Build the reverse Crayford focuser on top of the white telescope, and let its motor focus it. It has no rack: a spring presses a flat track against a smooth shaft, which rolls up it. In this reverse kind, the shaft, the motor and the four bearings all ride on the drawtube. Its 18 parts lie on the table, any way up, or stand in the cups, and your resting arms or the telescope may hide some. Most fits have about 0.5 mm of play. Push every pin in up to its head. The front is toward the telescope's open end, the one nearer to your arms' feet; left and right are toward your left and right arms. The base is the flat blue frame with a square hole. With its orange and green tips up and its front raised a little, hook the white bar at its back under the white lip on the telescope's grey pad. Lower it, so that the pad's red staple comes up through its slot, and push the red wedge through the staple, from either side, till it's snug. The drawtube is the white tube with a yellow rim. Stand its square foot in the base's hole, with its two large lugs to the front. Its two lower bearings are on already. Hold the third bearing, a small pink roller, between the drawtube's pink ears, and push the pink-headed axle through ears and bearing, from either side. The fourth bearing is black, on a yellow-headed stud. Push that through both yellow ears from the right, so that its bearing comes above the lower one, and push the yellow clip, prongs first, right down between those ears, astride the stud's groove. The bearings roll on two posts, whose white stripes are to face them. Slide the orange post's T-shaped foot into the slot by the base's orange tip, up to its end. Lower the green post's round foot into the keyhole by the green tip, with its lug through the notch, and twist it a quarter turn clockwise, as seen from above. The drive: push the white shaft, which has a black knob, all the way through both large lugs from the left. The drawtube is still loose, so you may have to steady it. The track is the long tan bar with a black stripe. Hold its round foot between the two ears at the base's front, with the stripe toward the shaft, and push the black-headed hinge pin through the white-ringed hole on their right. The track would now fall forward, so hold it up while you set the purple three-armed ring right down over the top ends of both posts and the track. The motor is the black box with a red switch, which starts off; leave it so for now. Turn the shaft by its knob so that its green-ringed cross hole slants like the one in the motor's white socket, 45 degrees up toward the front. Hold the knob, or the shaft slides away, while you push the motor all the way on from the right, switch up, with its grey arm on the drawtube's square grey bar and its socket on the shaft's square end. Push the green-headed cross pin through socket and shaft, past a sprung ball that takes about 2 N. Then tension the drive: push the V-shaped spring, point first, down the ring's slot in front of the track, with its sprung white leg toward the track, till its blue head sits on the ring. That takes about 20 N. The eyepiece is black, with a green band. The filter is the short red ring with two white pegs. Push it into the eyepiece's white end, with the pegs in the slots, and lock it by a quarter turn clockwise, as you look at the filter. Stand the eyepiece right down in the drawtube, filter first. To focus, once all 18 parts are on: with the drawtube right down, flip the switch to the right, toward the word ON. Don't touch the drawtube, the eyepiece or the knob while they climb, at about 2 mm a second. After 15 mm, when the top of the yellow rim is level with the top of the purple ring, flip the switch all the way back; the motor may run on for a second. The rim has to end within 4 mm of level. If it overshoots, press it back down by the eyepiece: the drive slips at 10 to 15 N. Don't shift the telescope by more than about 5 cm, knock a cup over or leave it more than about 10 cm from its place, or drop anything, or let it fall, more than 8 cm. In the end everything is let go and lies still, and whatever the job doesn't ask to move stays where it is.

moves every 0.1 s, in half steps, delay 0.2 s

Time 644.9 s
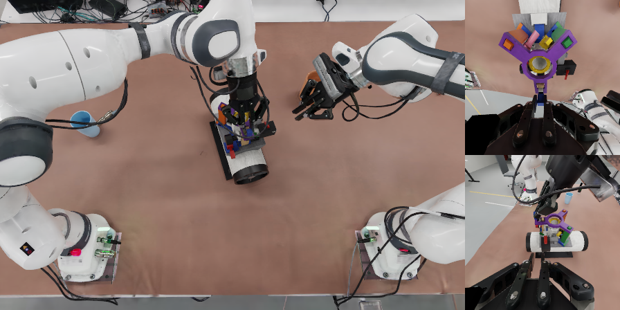C569 R546682353439577482472500596017e644589268 L512683340513587453596501528015e405602306

L484556509503498510490
L484550509505500509490
L484550509505500509490
L484550509505500509490
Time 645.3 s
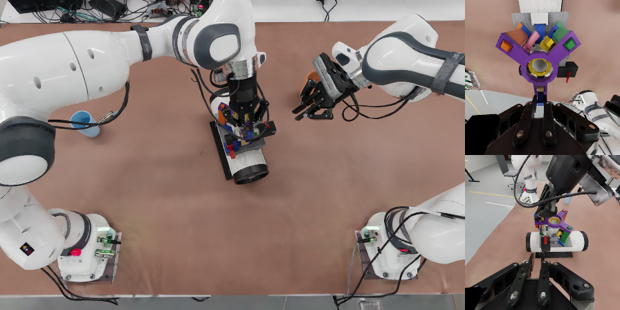C569 R546682353439577482472500596017e644589268 L512685340513587452596502529015e406602306

L484550509505500509490
L484550509505500509490
L484550509505500509490
L484550509505500509490
L484550509505500509490
L484550509505500509490
L484550509505500509490
L484550509505500509490
L484550509505500509490
L484550509505500509490
L484550509505500509490
L484550509505500509490
L484550509505500509490
L484550509505500509490
L500500500500500500490
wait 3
R527508513498510496500 L500500500500500500514
R555516523495520491500 L500500500500500500514
R577524529493526488500 L500500500500500500514
R589526531493530488500 L500500500500500500508
R591526531493530488500
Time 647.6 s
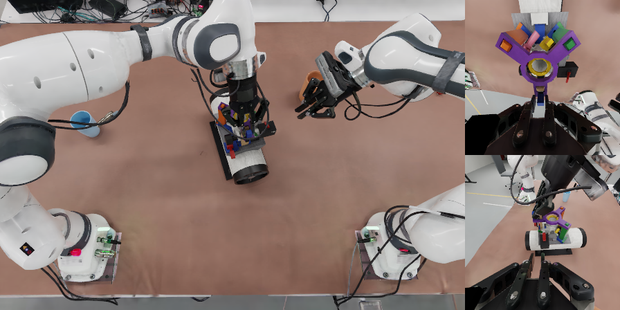C569 R552684356440579484478503598017e644590267 L512685340513587452596502529029e406602306

R593526530493530488500
R568520520497522490500
R568520520498520492500 L499494503
R571522523497520490500 L498490505
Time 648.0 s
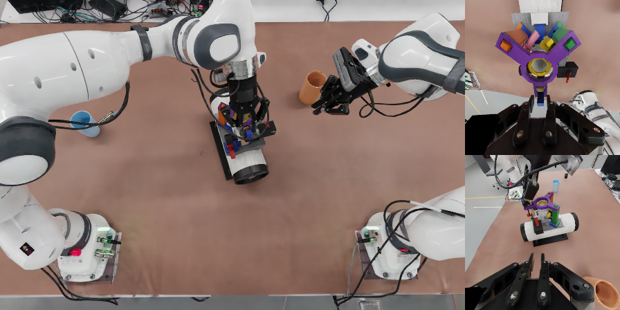C569 R563687361443581489491507599017e644590264 L512685340513587452596502529029e406602306

R582526531497524490500 L498484508
R566520526498520492500 L498484508
R569522527498520492500 L496478509
R573522527497520490500 L492474511
